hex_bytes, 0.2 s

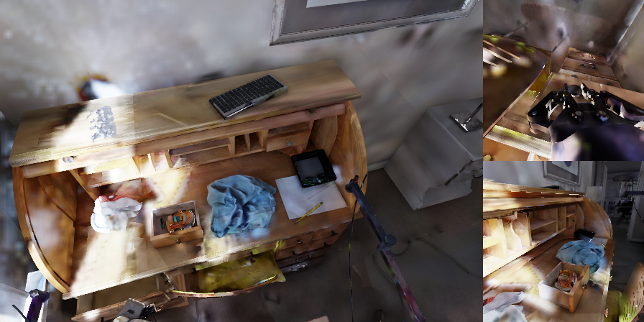R -376 1261 187, 6 90 43, -90 23 -38, 34. Camera 1334, 0 80 60, 100 -1 0

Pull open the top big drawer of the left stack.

8F582579E82285D7E9FEF
